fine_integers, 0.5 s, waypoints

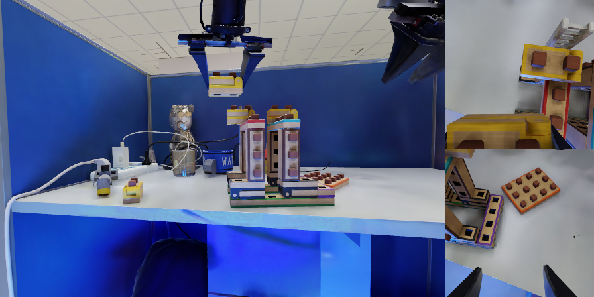R 252 -287 214, 76 14 -64, 19 -98 0, 45. L 359 -25 235, 50 6 -86, 16 -99 2, 63. Camera -54 -23 124, 100 1 -4, 1 -100 -1
25203,-28750,21361,-27632,-2625,-13015,4482,35912,-2516,23507,-30038,-2532,-8126,6314

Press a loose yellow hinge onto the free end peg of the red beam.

25200,-28718,21313,-27584,-2690,-12981,4590,34027,-5321,22214,-30402,-1008,-8128,4966
